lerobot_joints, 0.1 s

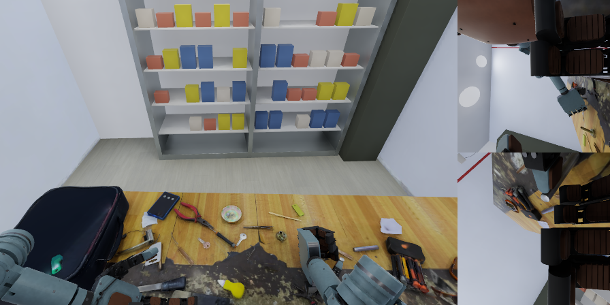R joints 111 -94 36 99 150 86 -42, 359 -308 53, -3 -100 -6, -97 1 24, 8, tips -70 -81 99, -71 -105 107, -44 -102 97, -14 -81 61, 5 -92 52. L joints -122 -37 -38 123 -84 -61 33, 249 131 190, 22 -76 61, -40 -64 -65, 147, tips -82 47 121, -117 209 88, -92 222 82, -12 82 61, 8 92 53. Torso joints 138. Base. Camera 56 2 666, 79 0 -61, -1 -100 0
{"right_j1.pos": 111.0, "right_j2.pos": -94.0, "right_j3.pos": 36.3, "right_j4.pos": 99.2, "right_j5.pos": 150.3, "right_j6.pos": 86.3, "right_j7.pos": -42.4, "right_grip.pos": 6, "right_thumb_x.pos": -69.5, "right_thumb_y.pos": -81.1, "right_thumb_z.pos": 99.3, "right_index_x.pos": -71.1, "right_index_y.pos": -104.5, "right_index_z.pos": 107.5, "right_middle_x.pos": -44.2, "right_middle_y.pos": -102.5, "right_middle_z.pos": 97.0, "right_ring_x.pos": -14.0, "right_ring_y.pos": -81.1, "right_ring_z.pos": 60.9, "right_little_x.pos": 5.4, "right_little_y.pos": -91.8, "right_little_z.pos": 51.9, "left_j1.pos": -122.0, "left_j2.pos": -37.3, "left_j3.pos": -37.5, "left_j4.pos": 123.0, "left_j5.pos": -84.3, "left_j6.pos": -61.0, "left_j7.pos": 33.4, "left_grip.pos": 100, "left_thumb_x.pos": -82.2, "left_thumb_y.pos": 47.2, "left_thumb_z.pos": 120.7, "left_index_x.pos": -117.5, "left_index_y.pos": 209.4, "left_index_z.pos": 87.6, "left_middle_x.pos": -92.4, "left_middle_y.pos": 222.5, "left_middle_z.pos": 82.1, "left_ring_x.pos": -12.0, "left_ring_y.pos": 82.2, "left_ring_z.pos": 61.0, "left_little_x.pos": 8.4, "left_little_y.pos": 91.7, "left_little_z.pos": 52.9, "t1.pos": 138.0, "forward.pos": 0.0, "left.pos": 0.0, "turn_left.pos": 0.0}

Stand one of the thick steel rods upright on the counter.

{"right_j1.pos": 111.0, "right_j2.pos": -94.0, "right_j3.pos": 36.4, "right_j4.pos": 99.2, "right_j5.pos": 150.4, "right_j6.pos": 86.4, "right_j7.pos": -42.3, "right_grip.pos": 5, "right_thumb_x.pos": -69.6, "right_thumb_y.pos": -81.1, "right_thumb_z.pos": 99.3, "right_index_x.pos": -71.4, "right_index_y.pos": -105.1, "right_index_z.pos": 107.8, "right_middle_x.pos": -43.9, "right_middle_y.pos": -101.6, "right_middle_z.pos": 96.3, "right_ring_x.pos": -14.0, "right_ring_y.pos": -81.0, "right_ring_z.pos": 60.8, "right_little_x.pos": 5.4, "right_little_y.pos": -91.7, "right_little_z.pos": 51.8, "left_j1.pos": -122.0, "left_j2.pos": -37.3, "left_j3.pos": -37.5, "left_j4.pos": 123.0, "left_j5.pos": -84.3, "left_j6.pos": -61.0, "left_j7.pos": 33.4, "left_grip.pos": 100, "left_thumb_x.pos": -82.1, "left_thumb_y.pos": 47.1, "left_thumb_z.pos": 120.8, "left_index_x.pos": -117.4, "left_index_y.pos": 209.3, "left_index_z.pos": 87.7, "left_middle_x.pos": -92.4, "left_middle_y.pos": 222.4, "left_middle_z.pos": 82.1, "left_ring_x.pos": -12.0, "left_ring_y.pos": 82.2, "left_ring_z.pos": 61.0, "left_little_x.pos": 8.4, "left_little_y.pos": 91.7, "left_little_z.pos": 52.8, "t1.pos": 138.0, "forward.pos": 0.0, "left.pos": 0.0, "turn_left.pos": 0.0}
